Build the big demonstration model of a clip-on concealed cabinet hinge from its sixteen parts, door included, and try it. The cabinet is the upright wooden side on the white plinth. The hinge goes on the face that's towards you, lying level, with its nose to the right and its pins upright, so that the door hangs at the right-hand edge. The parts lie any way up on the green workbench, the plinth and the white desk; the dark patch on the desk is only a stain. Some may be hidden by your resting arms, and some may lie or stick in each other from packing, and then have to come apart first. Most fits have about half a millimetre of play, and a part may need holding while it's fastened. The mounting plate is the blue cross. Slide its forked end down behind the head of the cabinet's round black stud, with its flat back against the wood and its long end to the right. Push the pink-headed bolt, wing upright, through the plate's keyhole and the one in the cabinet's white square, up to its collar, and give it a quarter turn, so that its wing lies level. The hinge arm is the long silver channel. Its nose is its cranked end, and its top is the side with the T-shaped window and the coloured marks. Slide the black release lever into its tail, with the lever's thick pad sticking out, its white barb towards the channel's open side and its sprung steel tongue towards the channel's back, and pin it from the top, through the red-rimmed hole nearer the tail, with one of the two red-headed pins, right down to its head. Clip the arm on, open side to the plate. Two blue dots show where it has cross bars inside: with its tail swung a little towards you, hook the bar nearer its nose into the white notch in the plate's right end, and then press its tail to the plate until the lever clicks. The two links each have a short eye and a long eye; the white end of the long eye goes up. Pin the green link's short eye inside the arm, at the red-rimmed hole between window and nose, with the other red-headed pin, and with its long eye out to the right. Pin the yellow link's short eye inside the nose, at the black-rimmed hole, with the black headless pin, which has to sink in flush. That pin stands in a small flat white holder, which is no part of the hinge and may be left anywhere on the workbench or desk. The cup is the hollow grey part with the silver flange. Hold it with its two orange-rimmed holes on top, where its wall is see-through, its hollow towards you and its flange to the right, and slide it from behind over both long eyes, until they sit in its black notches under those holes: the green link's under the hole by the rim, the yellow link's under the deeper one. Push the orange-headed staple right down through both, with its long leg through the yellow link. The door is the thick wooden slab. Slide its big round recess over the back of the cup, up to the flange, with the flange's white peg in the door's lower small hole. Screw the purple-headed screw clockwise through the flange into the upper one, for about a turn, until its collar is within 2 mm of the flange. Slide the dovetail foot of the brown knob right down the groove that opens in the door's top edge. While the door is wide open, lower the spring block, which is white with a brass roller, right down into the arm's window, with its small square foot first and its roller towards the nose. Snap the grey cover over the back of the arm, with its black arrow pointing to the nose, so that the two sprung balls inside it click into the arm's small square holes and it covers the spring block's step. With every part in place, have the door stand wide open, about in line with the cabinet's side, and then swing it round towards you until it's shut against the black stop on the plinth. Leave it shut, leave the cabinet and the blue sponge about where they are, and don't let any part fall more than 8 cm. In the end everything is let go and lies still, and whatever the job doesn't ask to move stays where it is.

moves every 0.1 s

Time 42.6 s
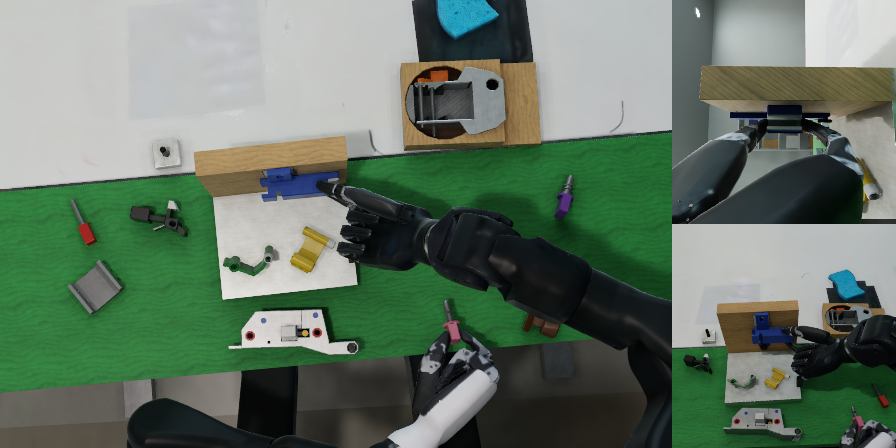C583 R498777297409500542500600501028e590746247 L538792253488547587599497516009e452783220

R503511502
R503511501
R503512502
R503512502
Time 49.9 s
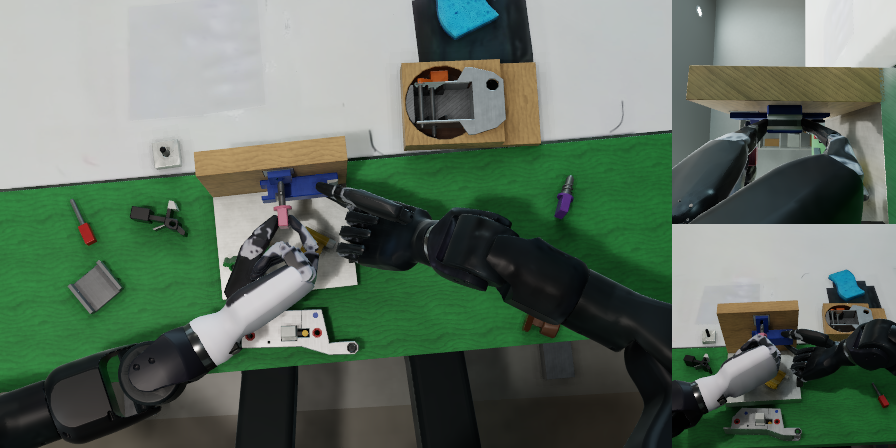C583 R498779297409499541499600502028e590748246 L486768286497526597600500503010e399750221

L499499506
L500498506
L499499507
L499500506e502505498
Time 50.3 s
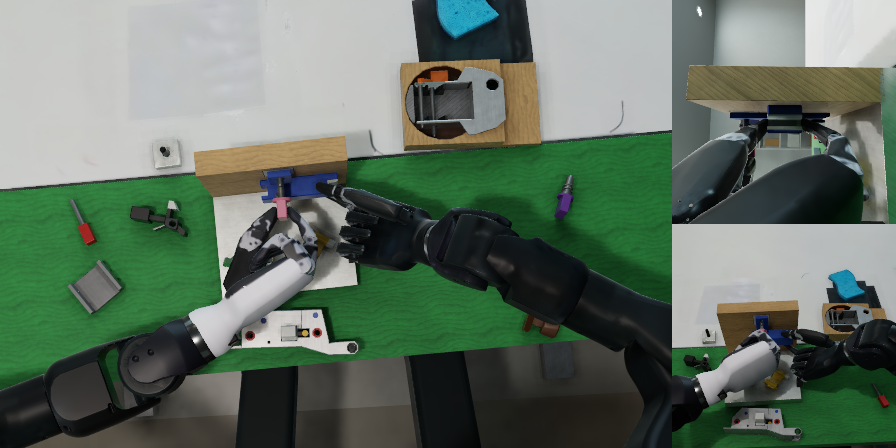C583 R498779297409499541499600502028e590748246 L486767288498525597600500502010e400749222

L499500506e502506498
L499500506
L499500505
L500500500
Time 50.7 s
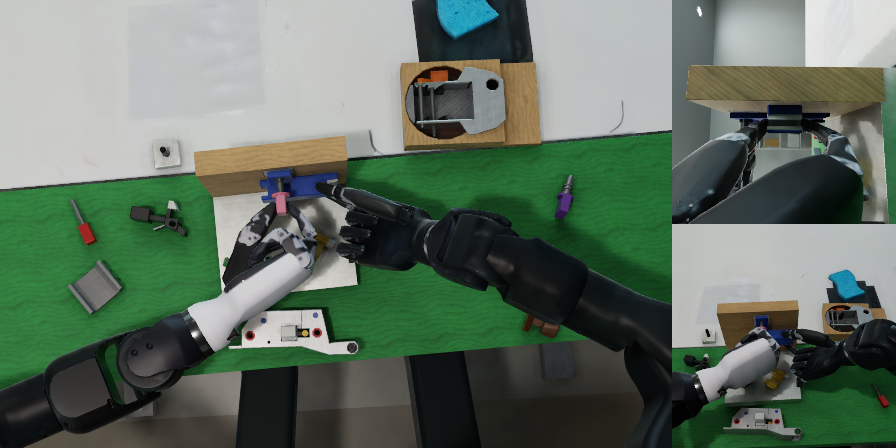C583 R498779297409499541499600502028e590748246 L486767289498525597600500502010e400750221

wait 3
L499500504
L499500507
L499500507
L498500509
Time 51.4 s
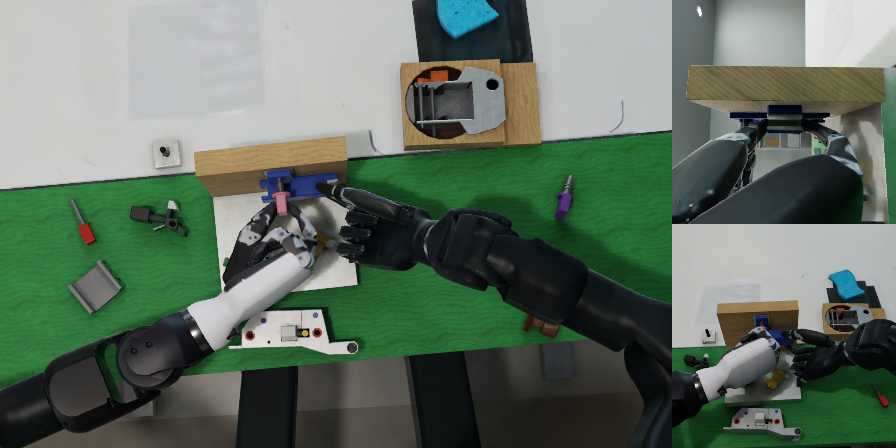C583 R498779297409499541499600502028e590748246 L486768289499526597600499502010e400750221

L500500500500500500495
hold
hold
hold
L500500501500500504495
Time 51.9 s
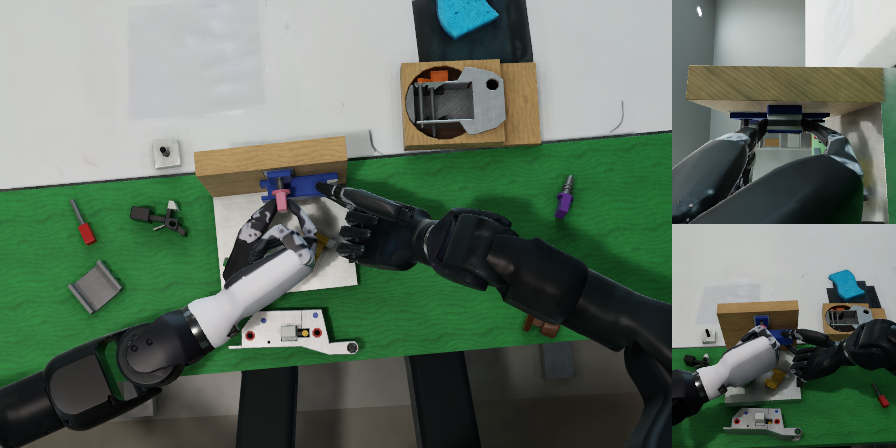C583 R498779297409499541499600502028e590748246 L486767290498526597600500502010e400750222

L499500503499500509495
L499500503500500507495
hold
L499500500500500496495
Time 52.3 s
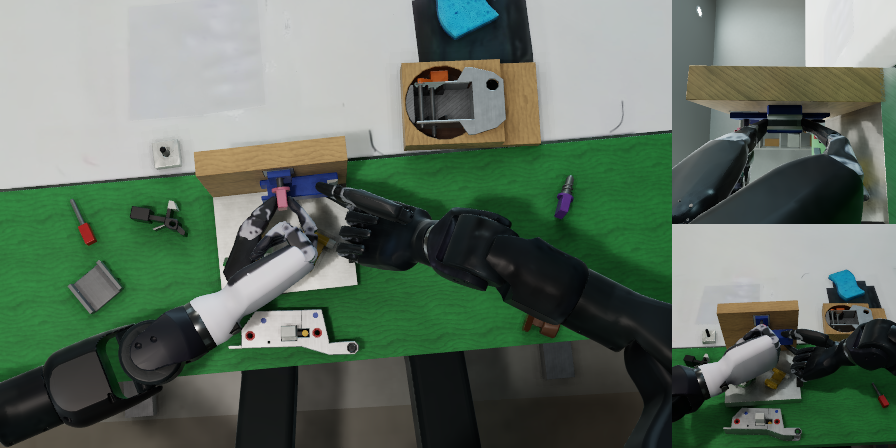C583 R498779297409499541499600502028e590748246 L486768291496526596600506502010e400749223

L498499500501500491495
L499499500501500488495
L499499500502500488495
L500500500501500493495
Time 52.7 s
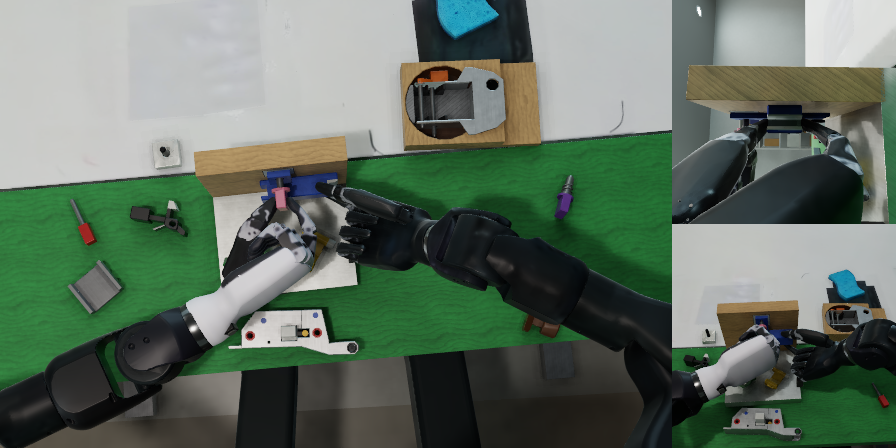C583 R498779297409499541500600502028e590748246 L486767290500525597600493502010e401752221

Le503514492
L499500501500499504495e501506497
L498500501499499508495
L500500500499500506495
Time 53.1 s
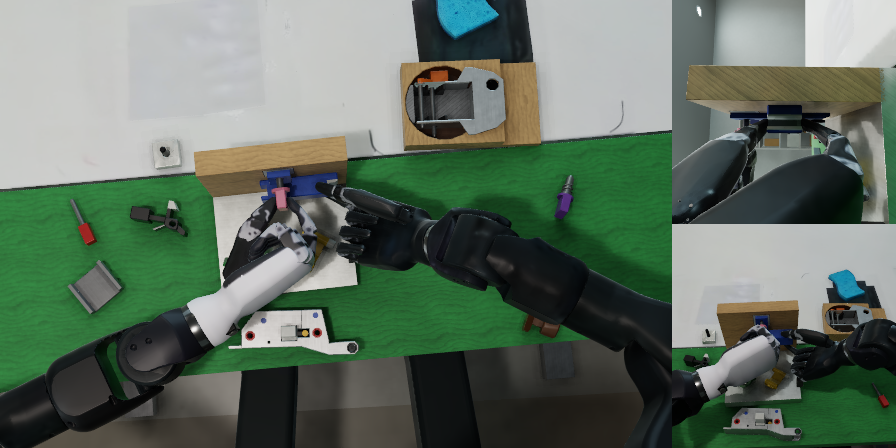C583 R498779297409499541500600502028e590748246 L486767290498526597600497502010e401754220

hold
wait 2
L500500503
L499500506
L499500506
